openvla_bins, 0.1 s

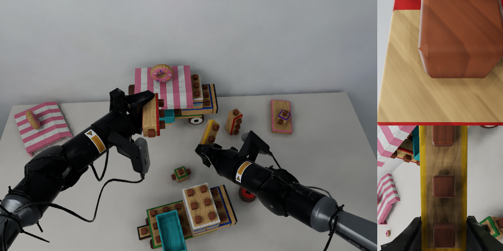R 42 65 697, -55 -24 80, 65 47 60, 31. L -85 -48 602, 64 -55 53, -1 69 73, 31. Camera 800, 0 -54 -84

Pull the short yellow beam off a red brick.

131 135 133 121 136 120 0 128 128 128 128 128 128 0
